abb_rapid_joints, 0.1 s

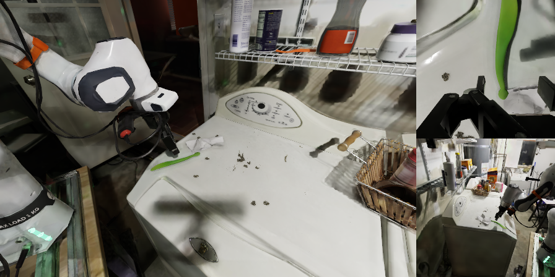R joints 28 -18 -42 -157 -34 155 30, 435 -77 72, 24 -6 -97, 24 97 0, 66. Camera 284 -527 444, 44 67 -60, 82 -57 -4
MoveAbsJ [28.1,-18.3,-42.4,-157.1,-33.7,155.1,29.6], vmax, fine, tool0;
g_MoveTo 65.8;

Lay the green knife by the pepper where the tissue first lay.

MoveAbsJ [25.5,-18.1,-41.3,-158.9,-36.7,157.4,32.7], vmax, fine, tool0;
g_MoveTo 65.6;
